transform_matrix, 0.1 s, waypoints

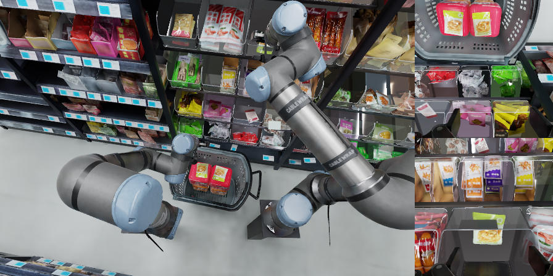R 546 -211 1188, 65 -9 -76, 14 99 0, 87. L 344 84 754, 47 -7 -88, 14 99 -1, 87. Camera -171 -4 1775, 47 2 -88, 3 -100 -1
right matrix: -0.750 0.136 0.648 0.546 0.104 0.991 -0.088 -0.211 -0.654 0.002 -0.757 1.188; gripper: 0.087
left matrix: -0.872 0.136 0.470 0.344 0.117 0.991 -0.070 0.084 -0.475 -0.006 -0.880 0.754; gripper: 0.087

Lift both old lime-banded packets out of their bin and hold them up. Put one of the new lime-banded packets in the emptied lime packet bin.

right matrix: -0.742 0.134 0.656 0.543 0.103 0.991 -0.087 -0.219 -0.662 0.003 -0.750 1.187
left matrix: -0.871 0.136 0.472 0.344 0.116 0.991 -0.070 0.085 -0.477 -0.006 -0.879 0.755
